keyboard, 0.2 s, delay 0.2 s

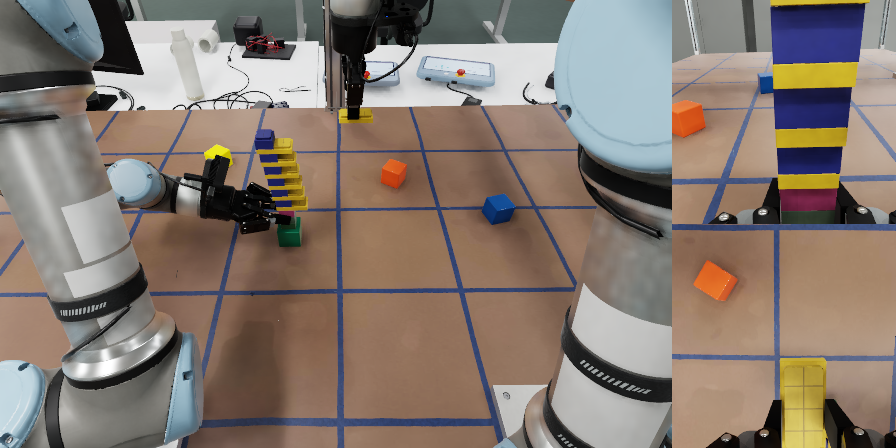R 29 381 665, 1 100 0, 3 0 -100, 31. L -109 588 597, 96 26 2, 1 1 -100, 32. Camera 668, 0 72 69, 100 1 0

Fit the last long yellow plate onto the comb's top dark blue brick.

R> a38 f1 s17 x31 L> x32
